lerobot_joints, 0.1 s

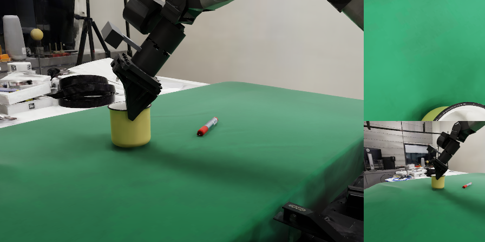R joints 16 138 119 -36 -17 -39, 548 184 82, 44 44 -78, 83 -54 16, 7. Camera 30 624 260, 63 -72 -27, -75 -66 0
{"j1.pos": 16.2, "j2.pos": 138.0, "j3.pos": 118.6, "j4.pos": -36.0, "j5.pos": -17.2, "j6.pos": -38.7, "grip.pos": 10}

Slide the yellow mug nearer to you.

{"j1.pos": 18.7, "j2.pos": 131.0, "j3.pos": 112.0, "j4.pos": -31.4, "j5.pos": -6.0, "j6.pos": -23.8, "grip.pos": 0}
